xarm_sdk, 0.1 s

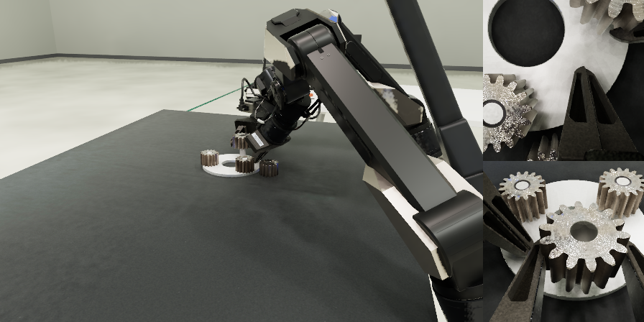R 380 -138 43, 19 95 -24, 98 -20 -3, 50. L 343 -102 19, 56 -29 -78, -45 -89 2, 0. Camera 99 760 332, 29 -90 -34, -95 -30 0
right.set_servo_cartesian([380.5, -137.9, 43.0, -173.4, -75.9, 72.1])
right.set_gripper_position(423)
left.set_servo_cartesian([342.7, -101.6, 19.4, 178.8, -39.1, -25.9])
left.set_gripper_position(0)

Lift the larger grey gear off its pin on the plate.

right.set_servo_cartesian([381.3, -137.7, 61.9, -178.3, -76.8, 77.8])
right.set_gripper_position(70)
left.set_servo_cartesian([342.1, -99.9, 15.5, 179.8, -38.0, -26.9])
